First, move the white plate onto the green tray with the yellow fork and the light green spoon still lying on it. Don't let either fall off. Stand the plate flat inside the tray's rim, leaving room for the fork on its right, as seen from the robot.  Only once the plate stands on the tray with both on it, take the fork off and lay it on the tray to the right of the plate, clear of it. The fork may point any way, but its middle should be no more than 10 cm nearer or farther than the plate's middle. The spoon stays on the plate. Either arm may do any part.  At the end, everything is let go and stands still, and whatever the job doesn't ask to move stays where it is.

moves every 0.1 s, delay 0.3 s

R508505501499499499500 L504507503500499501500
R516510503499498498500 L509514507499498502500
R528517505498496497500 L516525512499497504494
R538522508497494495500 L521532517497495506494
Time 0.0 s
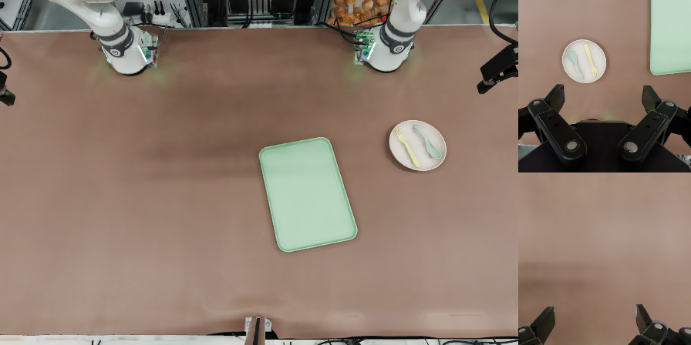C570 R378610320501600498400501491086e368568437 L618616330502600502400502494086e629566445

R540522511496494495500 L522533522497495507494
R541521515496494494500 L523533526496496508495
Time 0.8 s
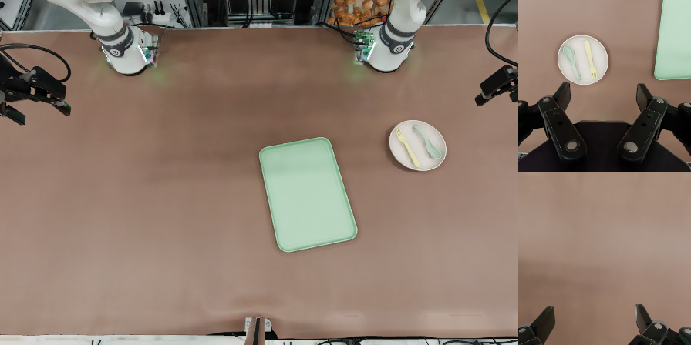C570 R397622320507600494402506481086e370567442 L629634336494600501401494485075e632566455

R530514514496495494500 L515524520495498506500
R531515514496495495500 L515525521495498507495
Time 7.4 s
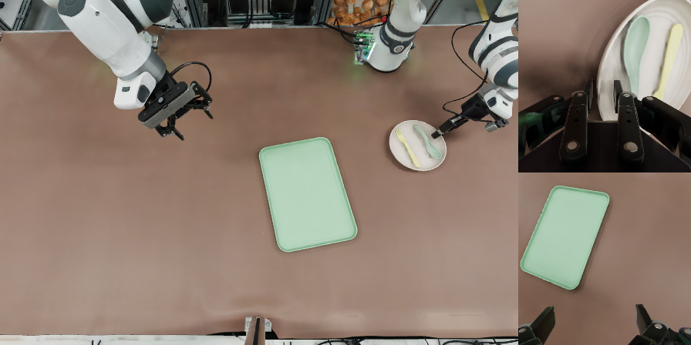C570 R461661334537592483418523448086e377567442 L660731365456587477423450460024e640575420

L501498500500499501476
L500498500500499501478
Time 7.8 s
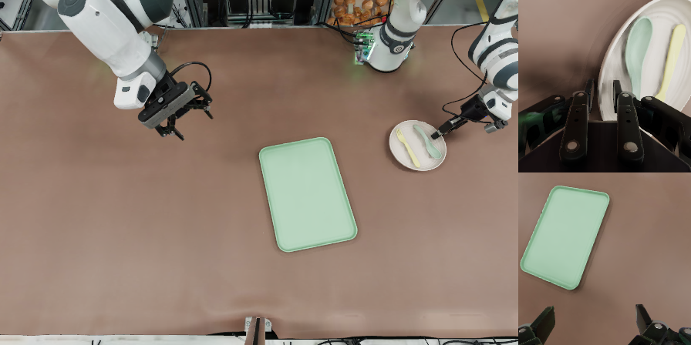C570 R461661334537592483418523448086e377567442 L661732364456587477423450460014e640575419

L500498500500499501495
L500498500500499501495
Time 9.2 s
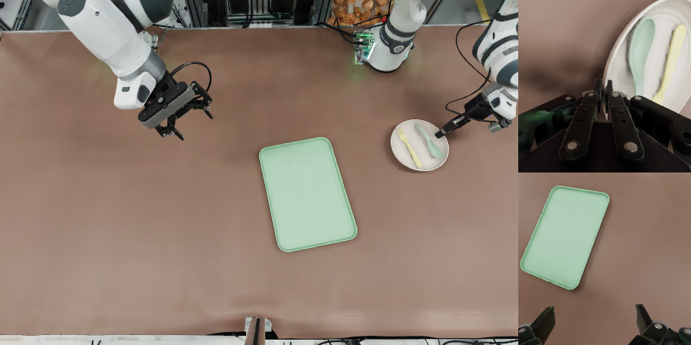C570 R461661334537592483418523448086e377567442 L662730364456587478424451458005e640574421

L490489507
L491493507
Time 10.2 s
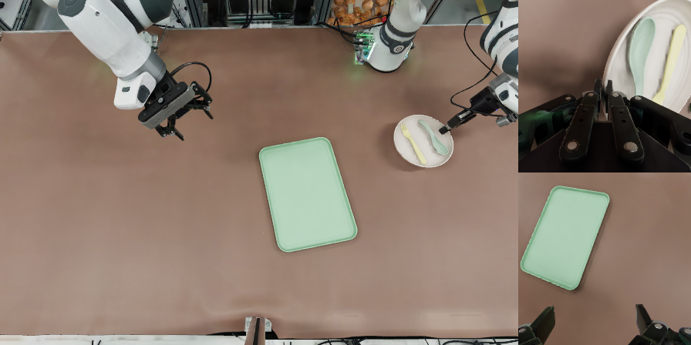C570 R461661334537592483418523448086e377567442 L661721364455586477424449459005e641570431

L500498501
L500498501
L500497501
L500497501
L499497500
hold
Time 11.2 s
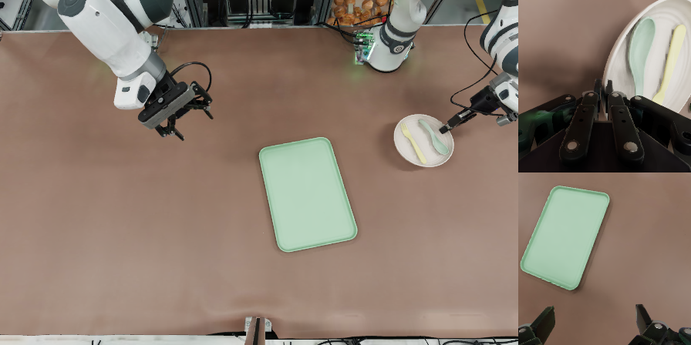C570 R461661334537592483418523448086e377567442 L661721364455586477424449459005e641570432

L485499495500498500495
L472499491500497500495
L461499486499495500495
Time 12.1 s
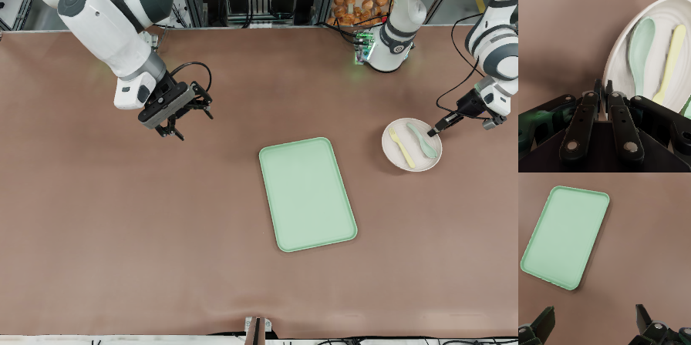C570 R461661334537592483418523448086e377567442 L648721361457587476425451456005e638569435

L452500483499492500495
L466500488500494500495
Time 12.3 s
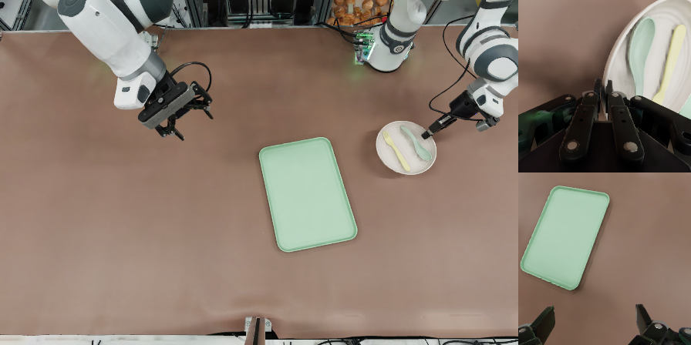C570 R461661334537592483418523448086e377567442 L642720358458587474427450454005e637569435

L466500488500495500495
L464501486500494501495
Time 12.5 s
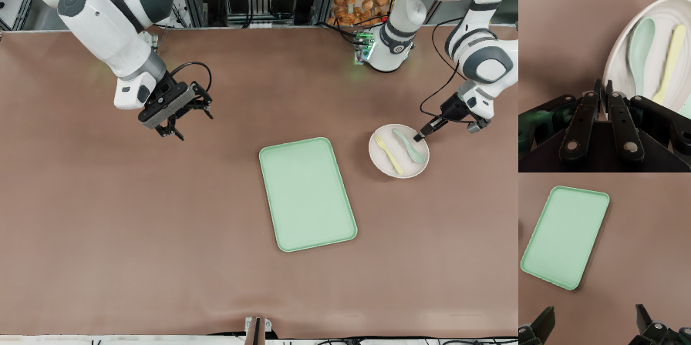C570 R461661334537592483418523448086e377567442 L635720356458587472428450452005e635569435

L458500483499493501495
L465501485499495501495
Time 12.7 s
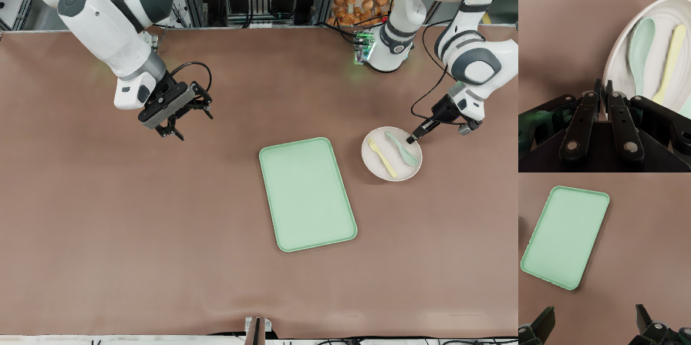C570 R461661334537592483418523448086e377567442 L629720354459587472429450450005e633568435

L463502483499495501495
L462503480499494501495
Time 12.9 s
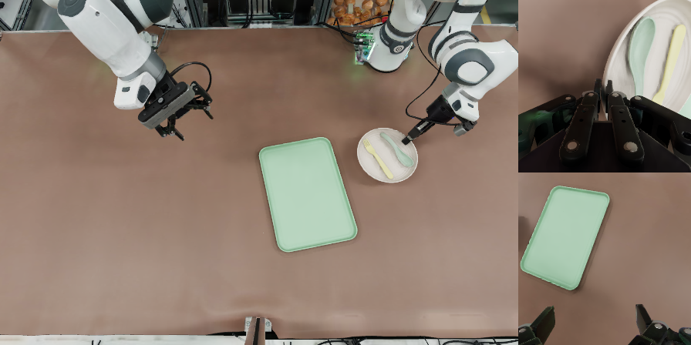C570 R461661334537592483418523448086e377567442 L624720353460587471431450448005e632568434

L458504478500493500495
L466506481500495499495
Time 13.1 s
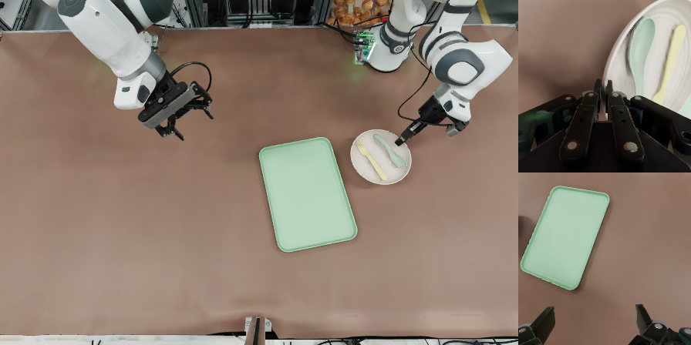C570 R461661334537592483418523448086e377567442 L618719352460586469432450447005e630568434

L464509481501495499495
L461512480502494500495
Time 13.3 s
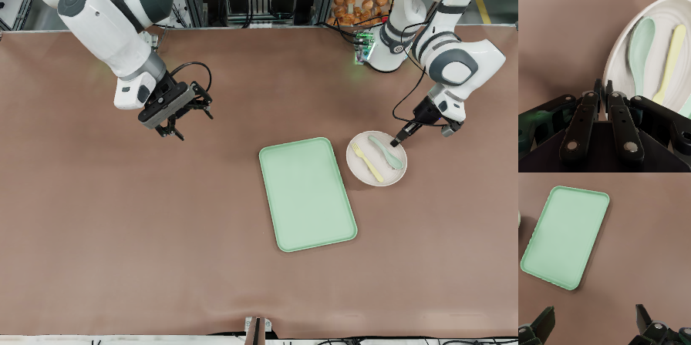C570 R461661334537592483418523448086e377567442 L613718350460586467434449445005e629568435

L456514478502493500495
L464515481502495499495
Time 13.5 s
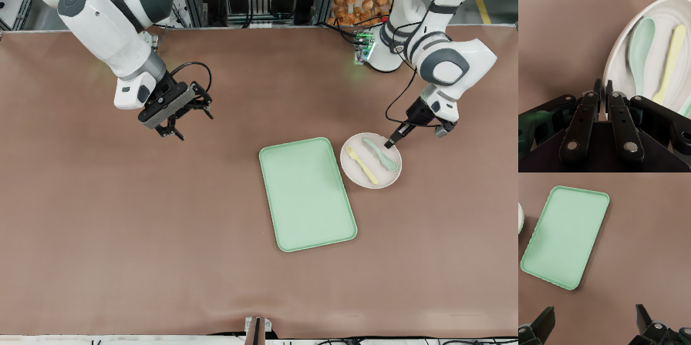C570 R461661334537592483418523448086e377567442 L608716348461586466435448444005e627569434

L462516481502495499495
L460517480502494499495
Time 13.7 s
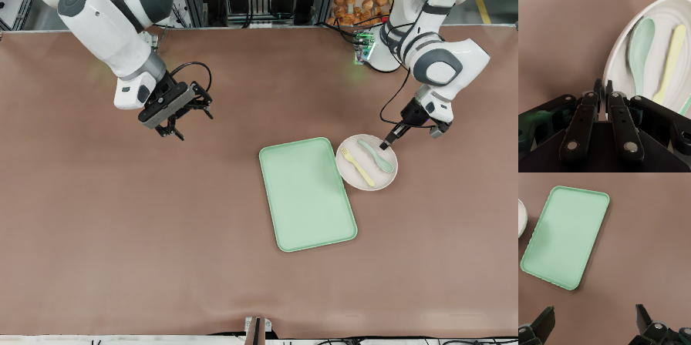C570 R461661334537592483418523448086e377567442 L603716346462585464437448443005e625569434

L454516478502493499495
L462516482502495499495
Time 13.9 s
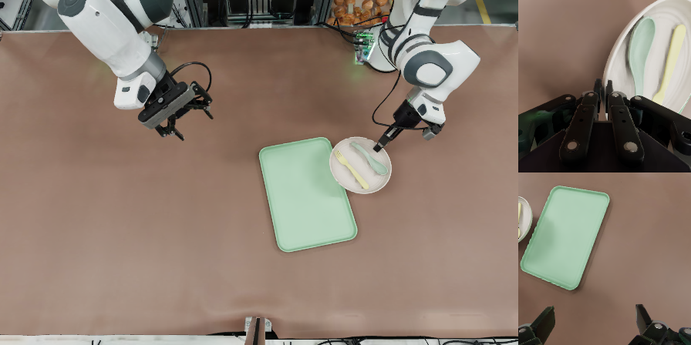C570 R461661334537592483418523448086e377567442 L597715344463585464438448442005e623569432

L459517483502495500495
L457518482502494500495
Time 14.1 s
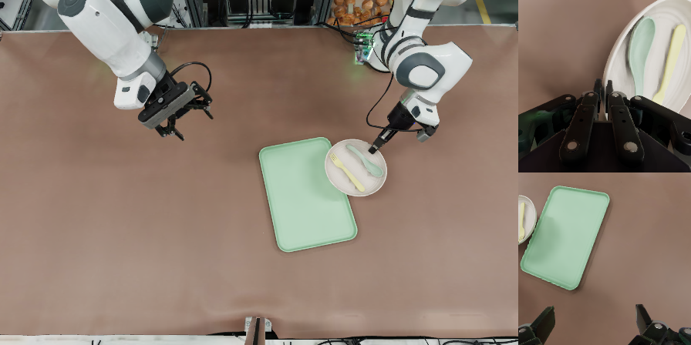C570 R461661334537592483418523448086e377567442 L593715342464585463439448440005e620570430

L453517480502493500495
L461518484502494499495
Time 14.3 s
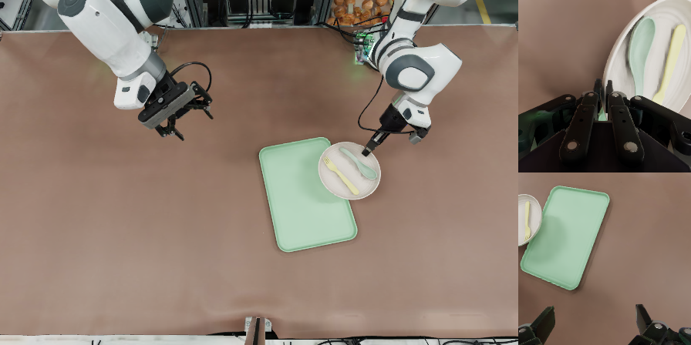C570 R461661334537592483418523448086e377567442 L587715340465585462441448439005e618571429

L458520484502494499495
L456522484502494500495
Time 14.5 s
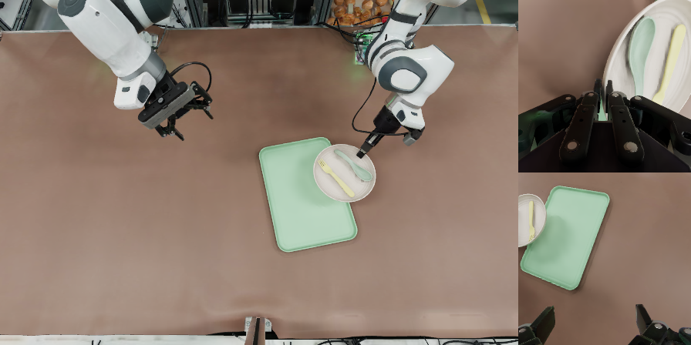C570 R461661334537592483418523448086e377567442 L582715338465585461442448437005e615572427

L454522483502494500495
L461522486502495500495
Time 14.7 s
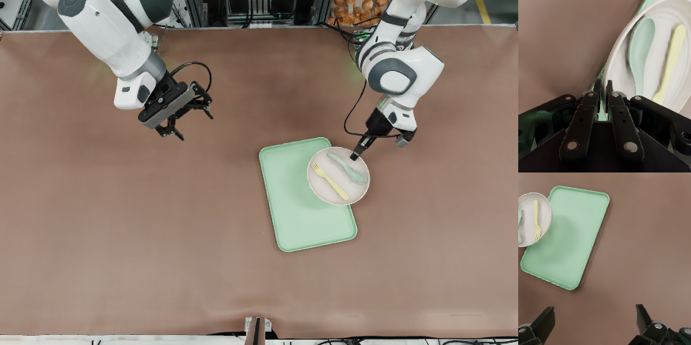C570 R461661334537592483418523448086e377567442 L577714336466585460444448436005e613573426

L467528489502495499495
L473533492503496499495
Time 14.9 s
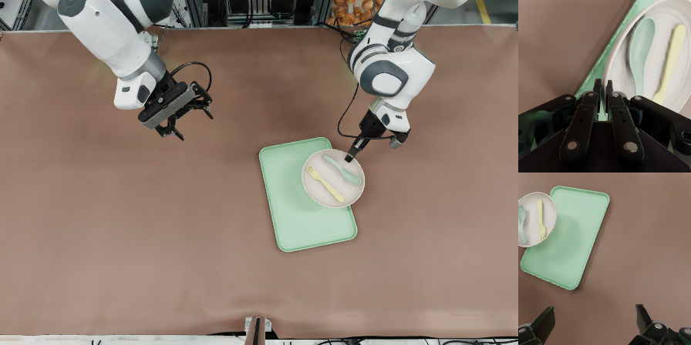C570 R461661334537592483418523448086e377567442 L573714335467585459445447435005e611574425

L478535493502497499495
L481535493
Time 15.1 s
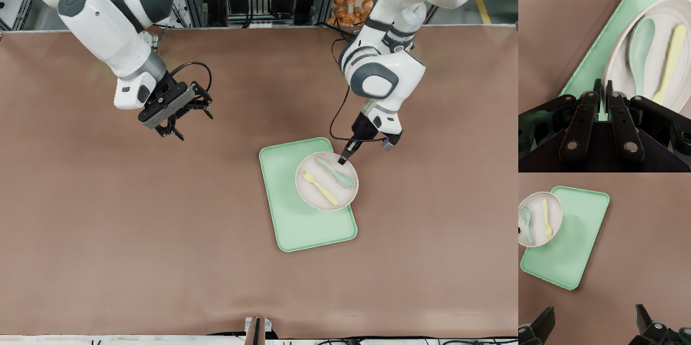C570 R461661334537592483418523448086e377567442 L567715332468585458447447434005e607576423

L485533493
L487531494
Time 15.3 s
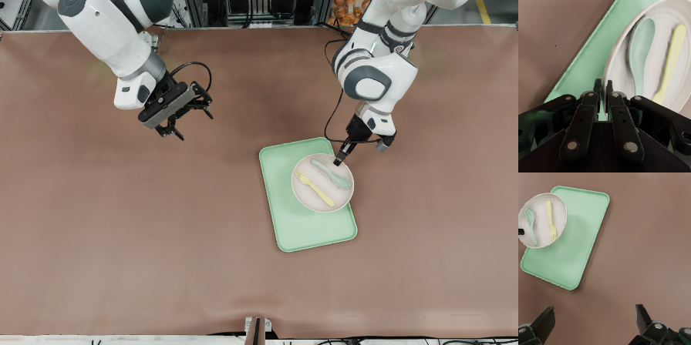C570 R461661334537592483418523448086e377567442 L563716332468585458449447432005e604578421

L490530495
L492529496
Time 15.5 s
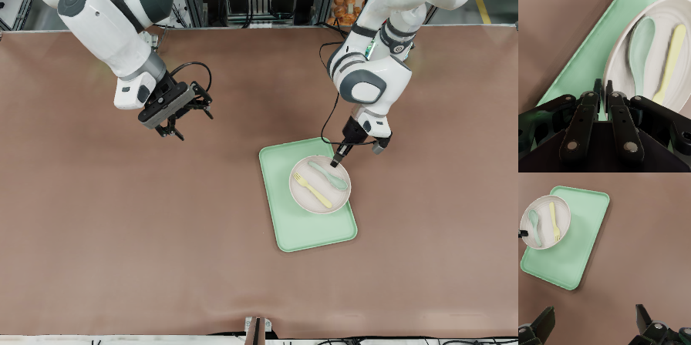C570 R461661334537592483418523448086e377567442 L562719332469585458450448431005e602579420

L492529497
L491528497
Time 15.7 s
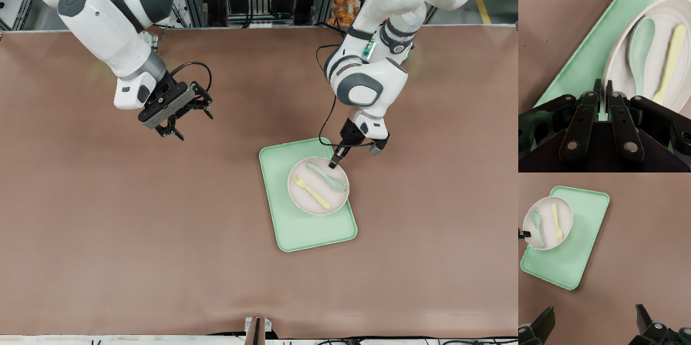C570 R461661334537592483418523448086e377567442 L561720331470586458450448430005e600580419

L491525497
L491523497
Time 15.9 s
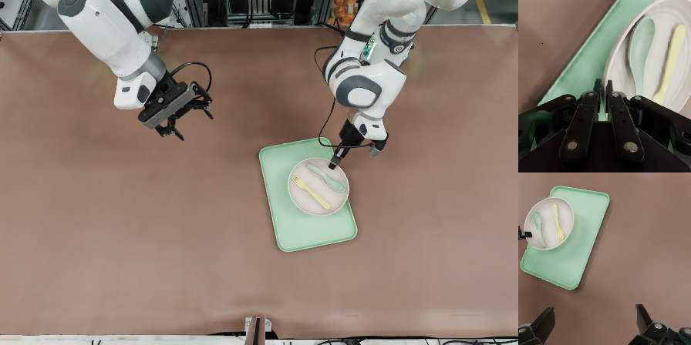C570 R461661334537592483418523448086e377567442 L561722331471586458450449430005e599581418

L491521497
L491520497
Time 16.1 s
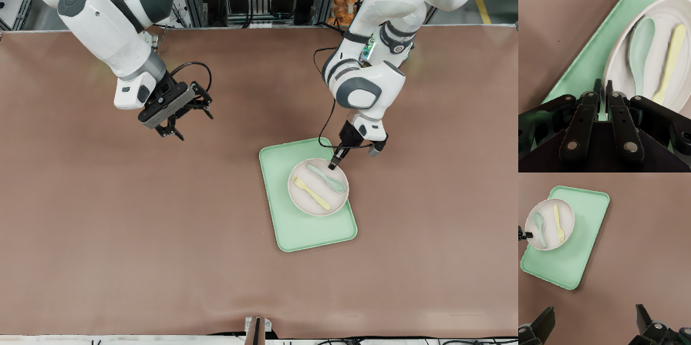C570 R461661334537592483418523448086e377567442 L561723331471586458450449430005e598582418

L491519497
L490519497
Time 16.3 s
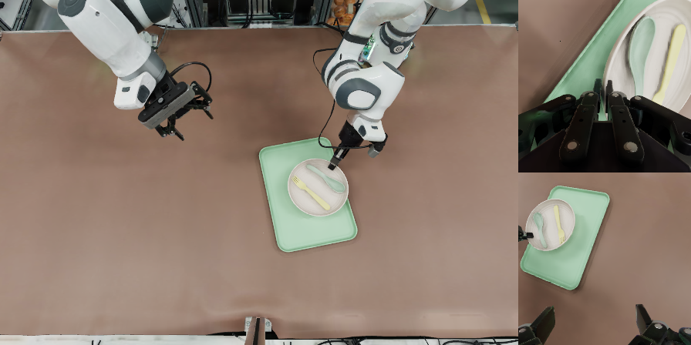C570 R461661334537592483418523448086e377567442 L561724331471586458450449430005e598582418

L493519497
L494517498
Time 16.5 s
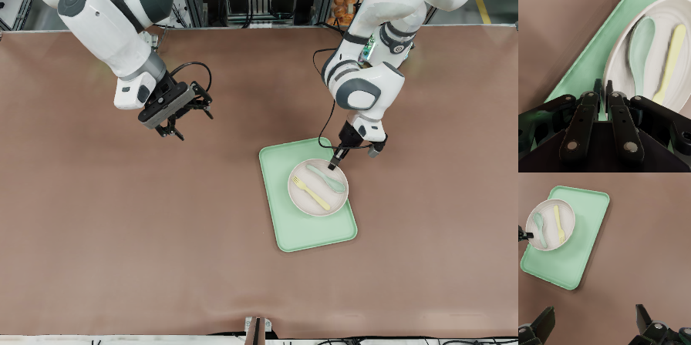C570 R461661334537592483418523448086e377567442 L561724331471586458450449430005e597582418

L495516499
L496515499
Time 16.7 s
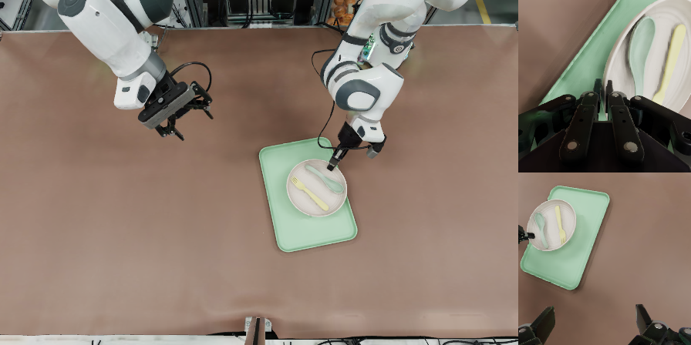C570 R461661334537592483418523448086e377567442 L560724331470586458450448430005e597583417

L496514500
L496514500
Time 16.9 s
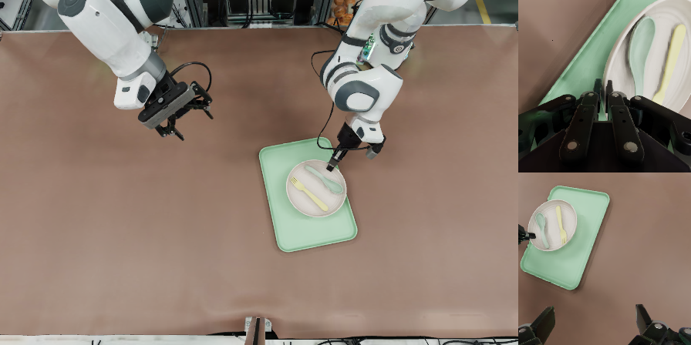C570 R461661334537592483418523448086e377567442 L560725331470586458450448430005e597583417

L496514500
L495514500
L495514500
L496513499
L497512499
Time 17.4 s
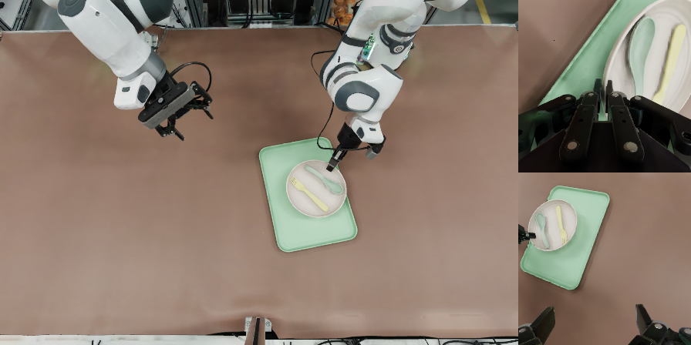C570 R461661334537592483418523448086e377567442 L560725331470586458450448430005e596583417

L497510499
L497509500
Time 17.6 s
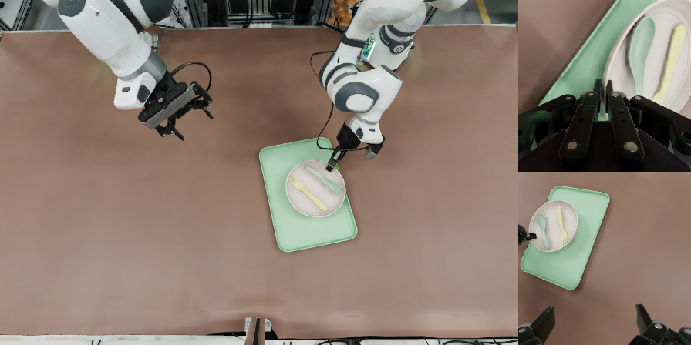C570 R461661334537592483418523448086e377567442 L560726331470586458450448431005e596584417

L497509500
L498509500
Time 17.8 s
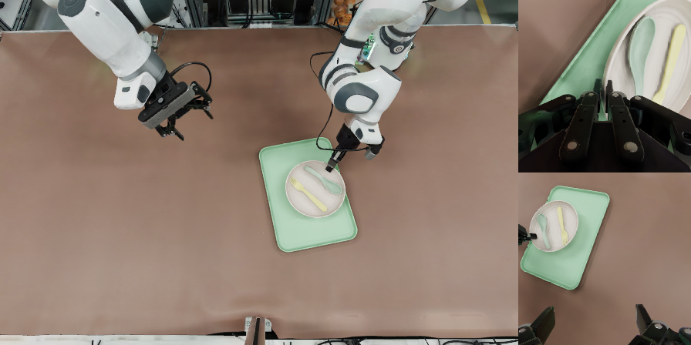C570 R461661334537592483418523448086e377567442 L560726331470586458450449431005e596584416

L498509500
L498509500
L497509500
L497509500
L498508500
L498507500
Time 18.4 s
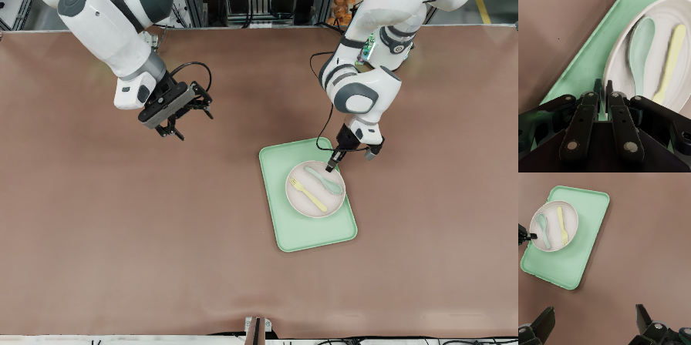C570 R461661334537592483418523448086e377567442 L560726331470586458450448431005e596584416

L498506500
L498506500
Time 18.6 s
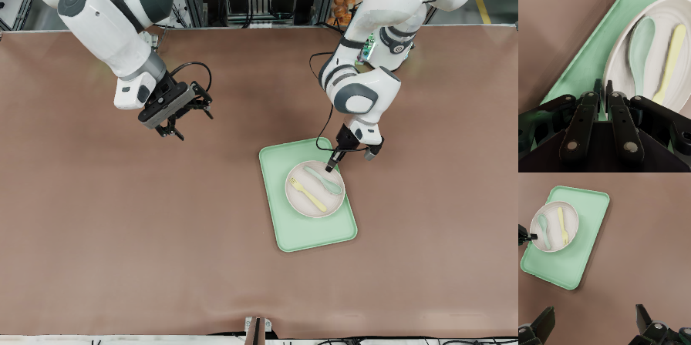C570 R461661334537592483418523448086e377567442 L560727331470586458449449431005e596584416

L498506500
L497509499
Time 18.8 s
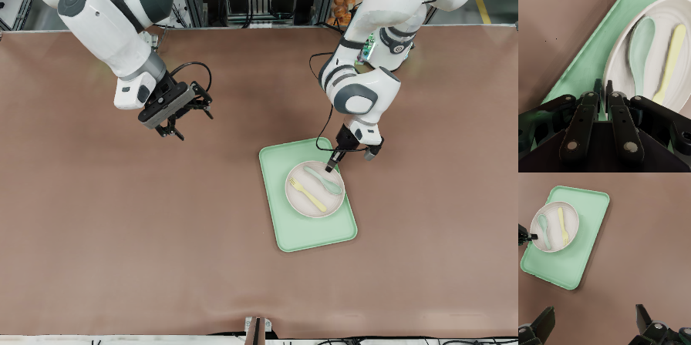C570 R461661334537592483418523448086e377567442 L559727331470586458449449431005e595585416

L497512499
L497512499
L497511499
L498508499501500500514
L498506499500500500511
